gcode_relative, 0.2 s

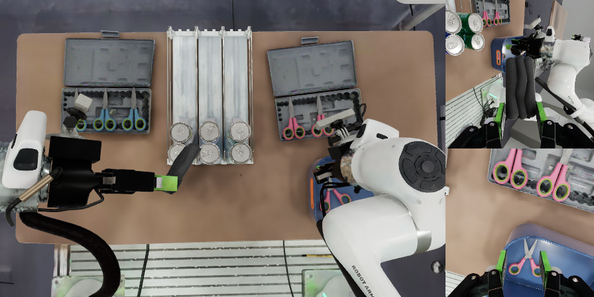R 427 -285 120, 0 0 -100, 36 -93 0, 49. L 407 82 373, -9 -87 -48, 7 -49 87, 43. Camera 442 1 856, 5 -3 -100, -1 -100 3

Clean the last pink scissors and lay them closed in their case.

T1 G91 G1 X-28.2 Y-24.7 Z0.7 A0.1 B-0.4 C19.8 S48.0
T2 G91 G1 X0.0 Y0.0 Z0.0 A0.0 B0.0 C0.0 S2.5
